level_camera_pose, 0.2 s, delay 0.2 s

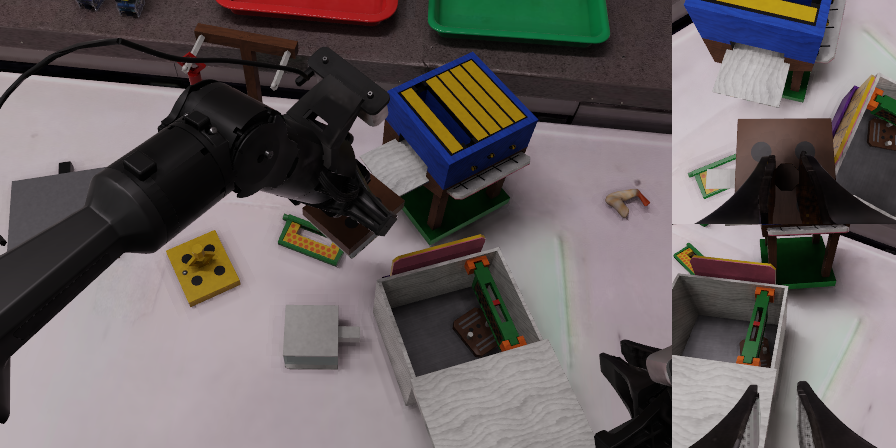R 248 558 197, -34 60 72, 90 0 43, 19. L 16 528 363, 41 82 41, 71 0 -71, 13. Camera 752, 0 86 51, 100 0 0
R562639299466560572590500543019 L504632341541582541571500429013

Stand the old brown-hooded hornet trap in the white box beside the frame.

R562639299466560572590500543020 L517631329550582529551499414000
